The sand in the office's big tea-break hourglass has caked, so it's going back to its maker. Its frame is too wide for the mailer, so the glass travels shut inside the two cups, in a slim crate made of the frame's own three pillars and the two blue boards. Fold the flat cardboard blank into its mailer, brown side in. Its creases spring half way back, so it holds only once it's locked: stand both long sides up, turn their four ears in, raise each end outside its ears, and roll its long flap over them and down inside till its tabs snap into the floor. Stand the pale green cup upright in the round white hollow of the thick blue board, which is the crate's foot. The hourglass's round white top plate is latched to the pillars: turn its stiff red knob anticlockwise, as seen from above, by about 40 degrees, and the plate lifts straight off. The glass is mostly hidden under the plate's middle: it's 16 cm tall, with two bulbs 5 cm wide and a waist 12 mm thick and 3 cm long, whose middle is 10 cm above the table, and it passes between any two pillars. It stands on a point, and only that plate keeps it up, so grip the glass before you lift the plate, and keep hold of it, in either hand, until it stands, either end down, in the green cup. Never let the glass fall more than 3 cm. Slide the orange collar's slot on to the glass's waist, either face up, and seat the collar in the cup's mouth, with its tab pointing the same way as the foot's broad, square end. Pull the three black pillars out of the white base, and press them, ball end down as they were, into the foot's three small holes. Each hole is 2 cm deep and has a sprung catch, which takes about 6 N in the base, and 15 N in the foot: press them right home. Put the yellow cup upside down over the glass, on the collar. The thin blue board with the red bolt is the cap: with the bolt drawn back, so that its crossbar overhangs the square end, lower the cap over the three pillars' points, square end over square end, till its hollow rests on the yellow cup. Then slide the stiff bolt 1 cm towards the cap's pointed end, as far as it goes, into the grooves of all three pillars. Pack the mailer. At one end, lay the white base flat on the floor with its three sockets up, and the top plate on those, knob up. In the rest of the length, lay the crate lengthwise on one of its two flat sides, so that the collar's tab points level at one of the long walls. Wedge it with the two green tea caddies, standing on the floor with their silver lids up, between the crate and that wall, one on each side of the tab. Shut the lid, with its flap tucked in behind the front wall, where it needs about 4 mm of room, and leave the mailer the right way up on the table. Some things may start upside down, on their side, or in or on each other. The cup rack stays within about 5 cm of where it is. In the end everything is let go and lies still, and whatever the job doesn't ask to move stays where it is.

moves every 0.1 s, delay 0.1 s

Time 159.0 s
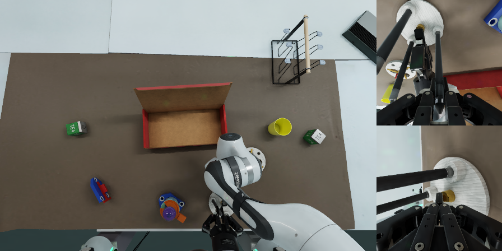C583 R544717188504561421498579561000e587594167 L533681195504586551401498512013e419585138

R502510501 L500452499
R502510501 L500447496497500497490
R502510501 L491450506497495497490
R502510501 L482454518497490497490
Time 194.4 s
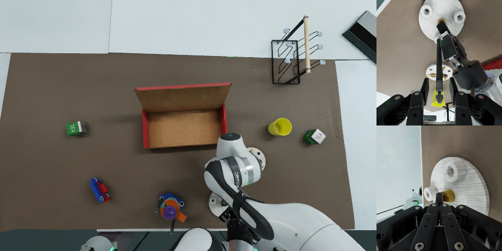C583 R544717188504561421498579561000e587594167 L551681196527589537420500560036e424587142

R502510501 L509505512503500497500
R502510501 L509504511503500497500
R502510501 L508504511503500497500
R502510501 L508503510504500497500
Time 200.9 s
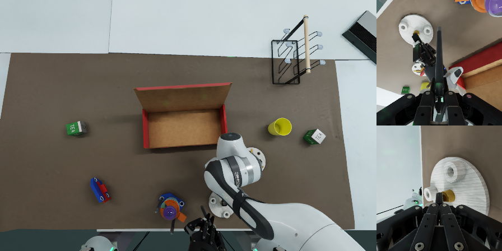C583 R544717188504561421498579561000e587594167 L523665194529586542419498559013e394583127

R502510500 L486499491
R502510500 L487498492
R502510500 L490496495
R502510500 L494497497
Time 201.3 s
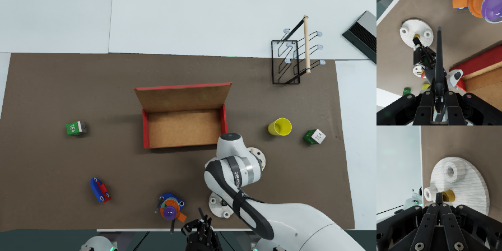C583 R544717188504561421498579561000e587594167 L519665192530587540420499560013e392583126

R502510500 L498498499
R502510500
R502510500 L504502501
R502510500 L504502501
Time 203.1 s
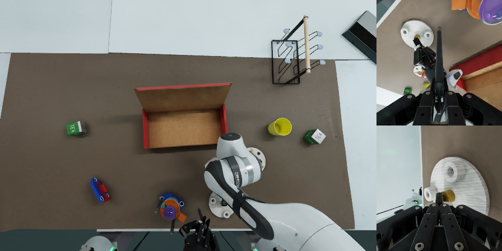C583 R544717188504561421498579561000e587594167 L519665192530586540420500560013e391584125

R502510500
R502510500
R502510500 L486506505
R502510500 L474513510
R502510500 L470515511
R502510500 L462518506501500499490
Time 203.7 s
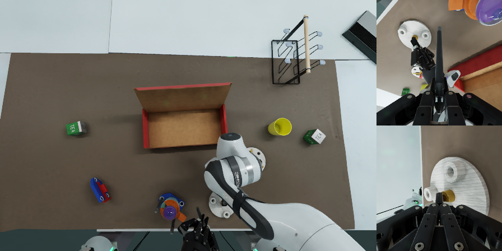C583 R544717188504561421498579561000e587594167 L516668194529587540419499559013e390584125

R502510500 L459517499
R502510500 L462512495503501498490
R502510500 L463508493503502498490
R502510500 L465506493504502498490
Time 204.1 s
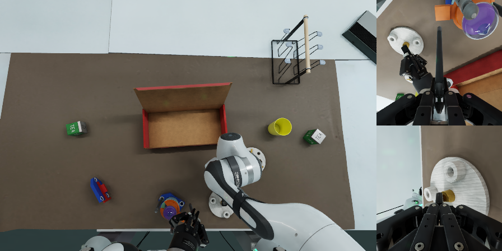C583 R544717188504561421498579561000e587594167 L510674195528588539419500558013e388584124

R502510500 L470506494504502498490
R502510500 L474508494504502498490
R502510500 L478507496503502498490
R502510500 L482506497503502498490
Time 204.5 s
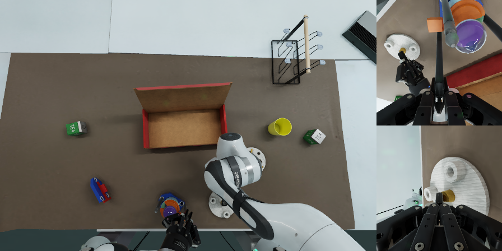C583 R544717188504561421498579561000e587594167 L505677193528587539419500559013e384585122

R502510500 L485502498503502498490
R502510500 L487499499504502498490
R502510500 L487497499504502498490
R502510500 L488496499504501498490
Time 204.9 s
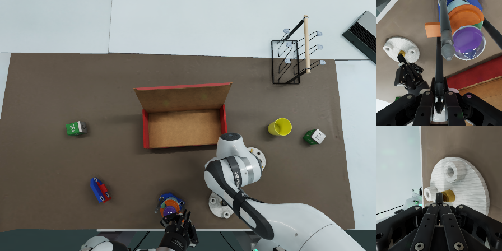C583 R544717188504561421498579561000e587594167 L504678193529587539419500559013e384585121

R502510500 L487496499504501499490
R502510500 L488496499504501499490
R502510500 L489496498503501498490
R502510500 L492495498
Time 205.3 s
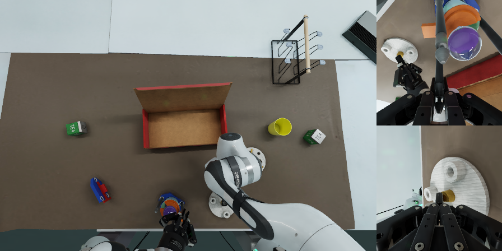C583 R544717188504561421498579561000e587594167 L502679194529587541420499560013e382586121

R502510500 L495498498
R502510500 L498502498
R502510500 L501507498
R502510500 L502510499
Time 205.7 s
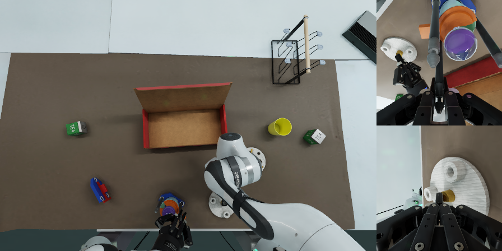C583 R544717188504561421498579561000e587594167 L500678193532585542420500560013e379587119

R502510500 L502512500
R502510500 L503513501
R502510500 L503510502
R502510500 L503509503
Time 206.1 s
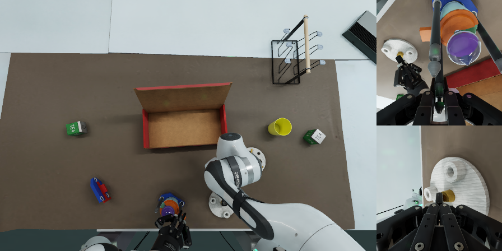C583 R544717188504561421498579561000e587594167 L500679192532585542420500560013e379587119

R502510500 L503509503
R502510500 L503509503
R502510500 L503508503
R502510500 L503508503
R502510500 L503508503
R502510500 L503508503
R502510500 L503508503
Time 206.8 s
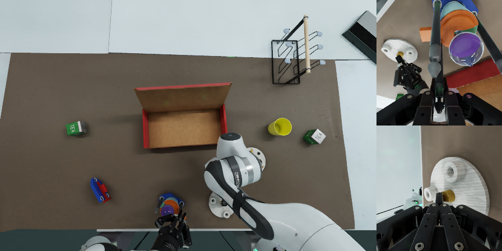C583 R544717188504561421498579561000e587594167 L500679192532585542420501560013e380586119

R502510500 L503507502
R502510500 L503506501
R502510500 L503502501
R502510500 L503498501
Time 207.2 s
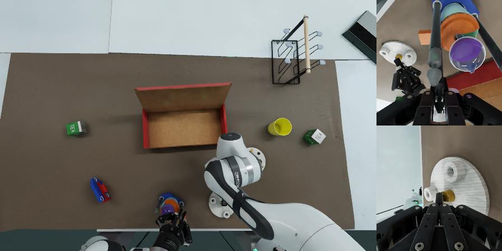C583 R544717188504561421498579561000e587594167 L501682193531586541420500560013e381586120

R502510500 L501498500
R502510500 L501498500
R502510500 L501498500
R502510500 L500498500
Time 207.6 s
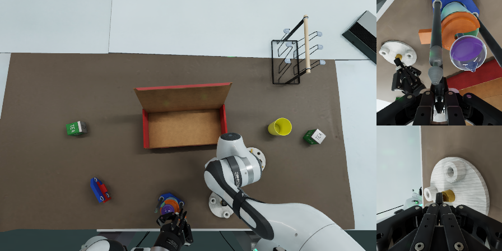C583 R544717188504561421498579561000e587594167 L501682193530586541420500560013e382586120

R502510500 L500498500
R502510500 L500498500
R502510500 L500498500
R502510500 L500498500
R502510500 L500498500
R502510500 L500498500
R502510500 L499502500
R502510500 L497506499
R502510500 L496510499
R502510500 L494513499
R502510500 L493515499
R502510500 L492518498
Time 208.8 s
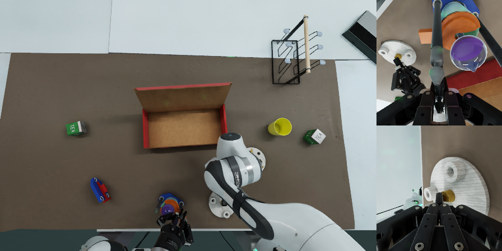C583 R544717188504561421498579561000e587594167 L501682193530585542420499560013e382586120

R502510500 L491521497
R502510500 L490524496
R502510500 L490524496
R502510500 L490524495
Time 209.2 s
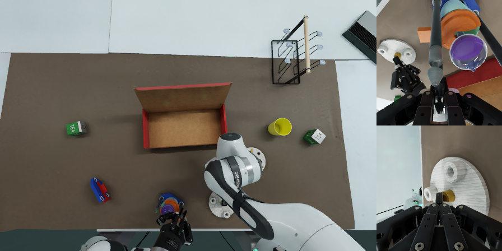C583 R544717188504561421498579561000e587594167 L501682193531584543420499560013e382586120

R502510500 L490523495
R502510500 L491521495
R502510500 L491521495497500502490
R502510500 L491521495497500502490
R502510500 L491521495497500502490
R502510500 L491521495497500502490
R502510500 L491521495497500502490
R502510500 L491521495497500502490
R502510500 L491521495497500502490
R502510500 L491521495497500502490
R502510500 L491521495497500502490
R502510500 L491521495497500502490
R502510500 L491521495497500502490
R502510500 L491521495497500502490
R502510500 L500500500500500500490
R502510500
R502510500
R502510500
R502510500 L497505499499500501490
R502510500 L494511497
R502510500 L491516496499499503490
R502510500 L489521495498499504490
R502510500 L487526494498499505490
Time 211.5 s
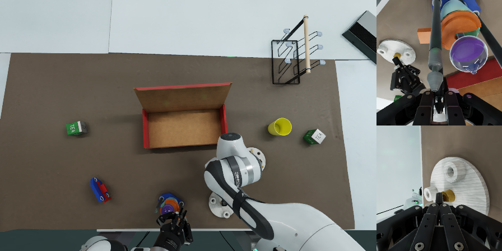C583 R544717188504561421498579561000e587594167 L501683193531584544420499559013e383586119

R502510500 L485529494497499505490
R502510500 L484531494497499505490
R502510500 L484531495497499505490
R502510500 L484531495496499505490
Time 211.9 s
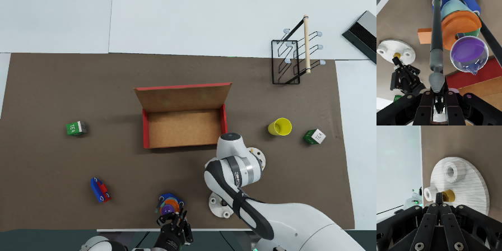C583 R544717188504561421498579561000e587594167 L501684193531584544419499559013e383586119

R502510500 L489520496497500504490
R502510500 L491513497498500502490
R502510500 L491513497498500502490
R502510500 L491513497498500502490
R502510500 L491513497498500502490
R502510500 L491513497498500502490
R502510500 L491513497498500502490
R502510500 L491513497498500502490
R502510500 L491513497498500502490
R502510500 L491513497498500502490
R502510500 L491513497498500502490
R502510500 L491513497498500502490
R502510500 L491513497498500502490
R502510500 L491513497498500502490
R502510500 L491513497498500502490
R501496500 L494511498
R500482499 L496508498499500501490
R499473511 L498506499
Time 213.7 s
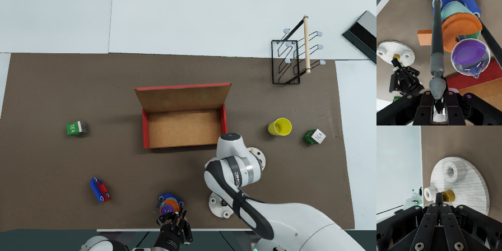C583 R544717189504561421498579561000e587594167 L501684193531584544419498559013e383585119

R499465522 L500503500500500500490
R501467518 L500503500
R507465521504503497500 L500503500500500500518
R512465522508506495500 L500503500500500500518
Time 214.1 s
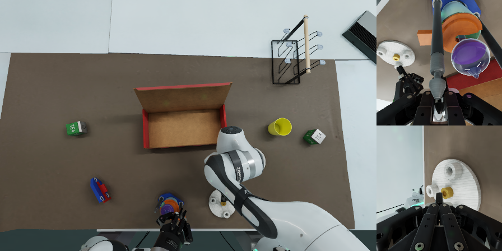C583 R543711196502563422497578563000e587594167 L501684193531584544419498559013e384585119

R515461523510508494500 L500503500500500500518
R524451527515511493500 L497490493500500500509
R531443529518514492500 L494475486
R538438529521516491500 L488454476
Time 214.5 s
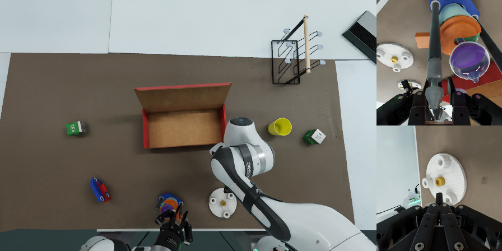C583 R547703207498572430506570571000e591591162 L500686193528585544419497558030e382586119

R541437527522516492500 L482436467
R539443521521515492500 L492439467497497497513
R536452515519514493500 L503451470494494496513
R533461510516513493500 L513467475491491497512
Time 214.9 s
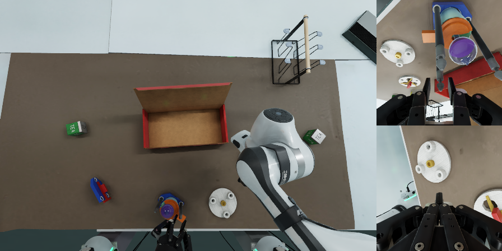C583 R558686220494584447521553582000e596586151 L498672187526585546416496555043e376588117

R532466508515513493500 L527489483489489498500
R533468508515513493500 L538504489488488500500
R532468508515512494500 L546515493487488500500
R533466507516512494500 L550522498486487501500
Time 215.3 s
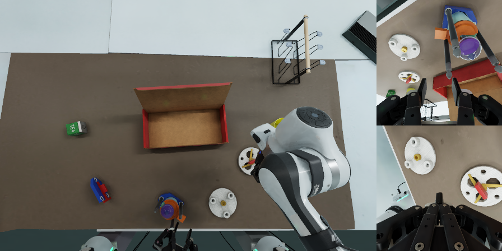C583 R566677227493591460533540586000e599584142 L504670184522588543410501544044e381587119

R534465507516513494500 L551525501485487501500
R533465505516513494500 L548524502486487501500
R531467503516513494500 L547523502486487501500
R530470502516513494500 L546523502486486501500
